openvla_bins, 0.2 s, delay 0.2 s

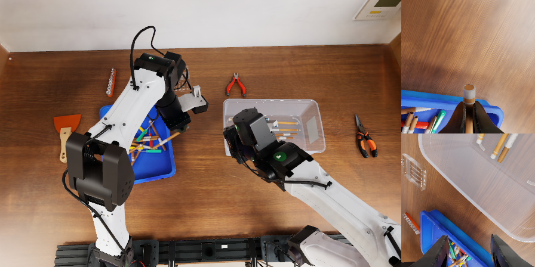R 84 4 689, -30 -23 93, 36 87 33, 35. L -57 -14 717, 23 53 82, 47 68 -57, 7. Camera 794, 1 -37 -93

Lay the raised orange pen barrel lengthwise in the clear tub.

109 138 122 141 121 115 109 135 130 123 122 127 118 0
